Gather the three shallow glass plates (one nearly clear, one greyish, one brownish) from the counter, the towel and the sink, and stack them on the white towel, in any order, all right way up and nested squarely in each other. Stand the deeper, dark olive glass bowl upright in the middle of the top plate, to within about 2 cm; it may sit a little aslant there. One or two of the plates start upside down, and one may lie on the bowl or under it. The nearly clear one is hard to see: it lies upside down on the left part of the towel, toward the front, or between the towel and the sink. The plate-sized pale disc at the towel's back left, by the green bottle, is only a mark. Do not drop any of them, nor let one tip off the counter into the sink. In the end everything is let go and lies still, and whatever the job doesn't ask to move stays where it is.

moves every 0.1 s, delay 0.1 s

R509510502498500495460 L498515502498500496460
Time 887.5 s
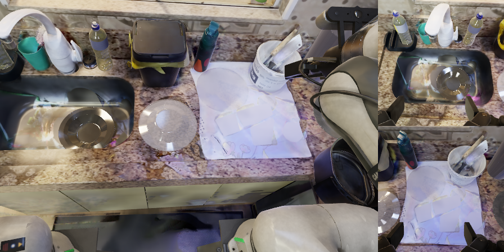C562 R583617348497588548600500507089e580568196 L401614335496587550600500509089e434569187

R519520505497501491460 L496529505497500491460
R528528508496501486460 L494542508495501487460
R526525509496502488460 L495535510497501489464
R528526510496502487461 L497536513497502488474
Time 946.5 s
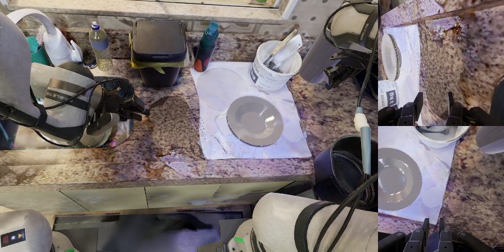C562 R625644363510599503595490530019e576540255 L479690356573568511433574494041e420549284

L460497483495501504500
L459498482496501505500
L453499482496501505500
L462498482495501504500
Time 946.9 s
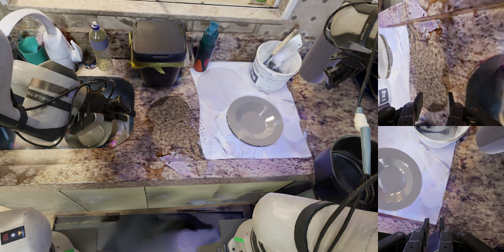C562 R625644363510599503595490530019e576540255 L469691355570571511430571493041e419547281

L461498482495501504500
L459498482495501505500
L454499481495501505500
L463498482495500504500
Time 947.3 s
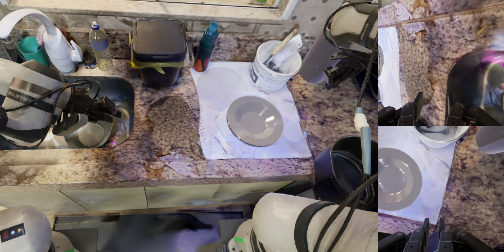C562 R625644363510599503595490530019e576540255 L457691353566574511426567493041e418546278

L462499482495500504500
L460500482495500504500
L455501482495501505500
L464500483495501504500
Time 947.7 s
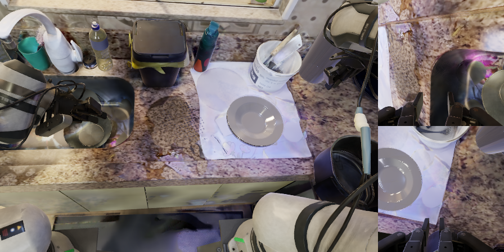C562 R625644363510599503595490530019e576540255 L443692352562578511422563492041e416545276

L464502485495500503500
L463504486495500503500
L457506488495500504500
L454510492495500503500
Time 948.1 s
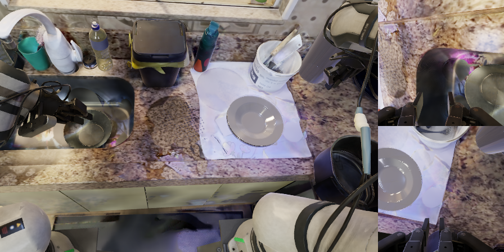C562 R625644363510599503595490530019e576540255 L433693351559580511420560492041e414545275

L453513497495500502500
L454517502495501501500
L457522506495501500500
L459526510495501499500
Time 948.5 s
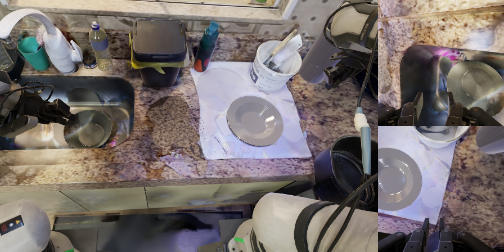C562 R625644363510599503595490530019e576540255 L419695351555583512418556490041e410546277

L460529511495502498500
L471524508496502498500
L471526508496503498500
L471528509496503498500
